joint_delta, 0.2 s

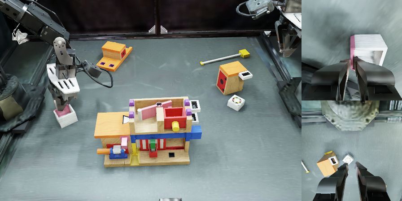R joints -1 -39 38 1 90 1, -3 -311 210, 0 0 -100, -100 1 0, 11. L joints 5 -8 54 -9 58 -24, -17 300 37, -15 21 -97, -83 -56 0, 3. Camera -562 8 586, 72 3 -70, 1 -100 -3

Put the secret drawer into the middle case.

R500500500500500500499 L501497501500500497497
